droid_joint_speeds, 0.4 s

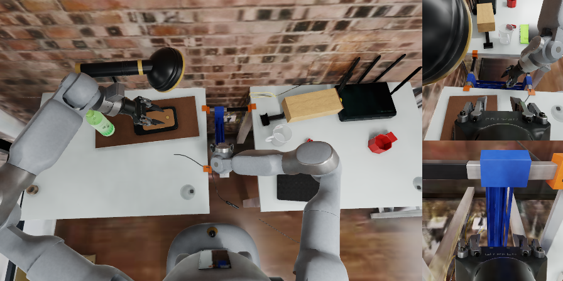R joints 9 73 -94 84 -47 -8 -52, 540 -60 -56, 50 -1 -86, 1 100 -1, 64. L joints 143 34 -99 -79 -53 15 66, 547 168 282, 6 -64 -76, -100 -6 -3, 45. Camera 168 5 1148, 31 -1 -95, -4 -100 0

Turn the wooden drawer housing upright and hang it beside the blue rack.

[0.07, -0.05, 0.01, 0.17, 0.02, -0.04, -0.09, 0.37, 0.00, 0.00, 0.00, 0.00, 0.00, 0.00, 0.00, 0.55]
